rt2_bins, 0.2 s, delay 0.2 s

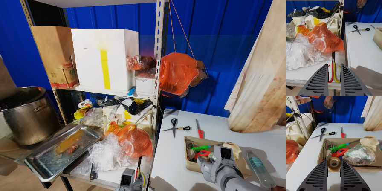R 397 -285 147, 76 -19 -62, -24 -97 0, 42. L 377 47 70, 80 -14 -58, -17 -99 0, 37. Base. Camera 43 22 662, 90 -3 -44, -2 -100 1

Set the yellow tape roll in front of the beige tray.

0 124 126 125 128 127 127 178 128 128 128 128 128 128 174 128 128 128
